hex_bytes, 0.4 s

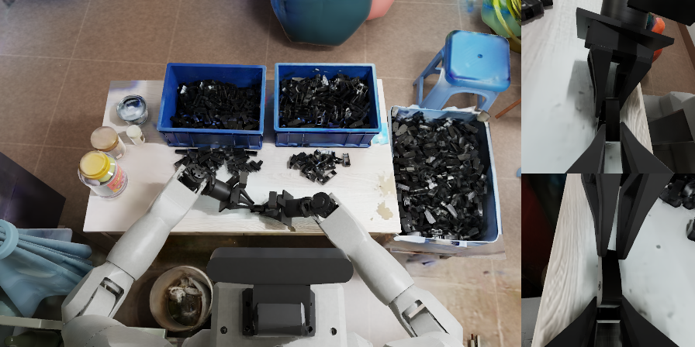R -15 1253 390, -86 50 9, 11 0 99, 19. L -55 1213 397, 80 56 -22, -6 -29 -96, 13. Camera 1268, -2 92 38, 100 2 0

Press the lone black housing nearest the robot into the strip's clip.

8147FF7FF8058087F8FFF7837CF84E8428158A8FFF
